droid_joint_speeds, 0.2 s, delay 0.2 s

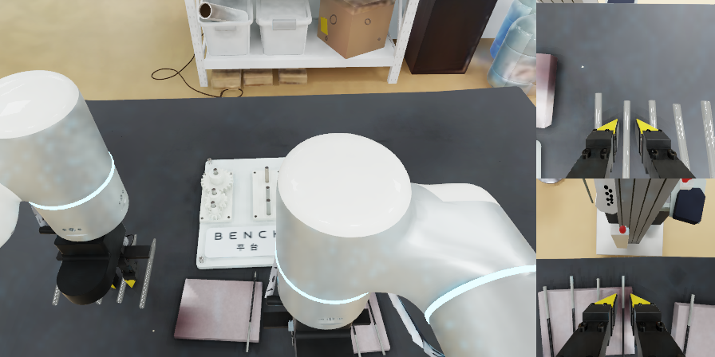R joints -2 -56 29 130 -78 22 -81, 365 -35 23, 0 0 -100, -2 100 0, 16. L joints 21 -29 -18 114 69 30 136, 472 270 13, 0 0 -100, -1 100 0, 23. Camera 182 24 592, 66 0 -75, -1 -100 -1

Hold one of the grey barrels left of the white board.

[-0.01, 0.00, -0.01, 0.00, -0.02, 0.01, 0.00, 0.86, 0.00, 0.00, 0.00, 0.00, 0.00, 0.00, 0.00, 1.00]
